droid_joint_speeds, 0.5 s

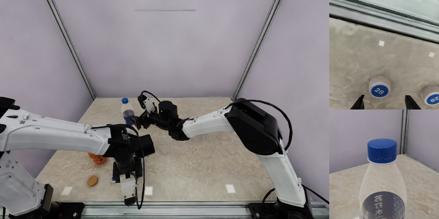R joints 55 131 85 41 -5 0, 363 141 177, 50 86 -7, 86 -51 -1, 93. L joints -65 99 60 -53 0 100, 117 141 40, -2 4 -100, -25 97 4, 46. Camera -86 2 574, 76 0 -65, 0 -100 0

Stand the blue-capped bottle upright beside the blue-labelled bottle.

[0.00, 0.00, 0.00, 0.00, 0.00, 0.00, 0.00, 0.01, 0.00, 0.00, 0.00, 0.00, 0.00, 0.49]
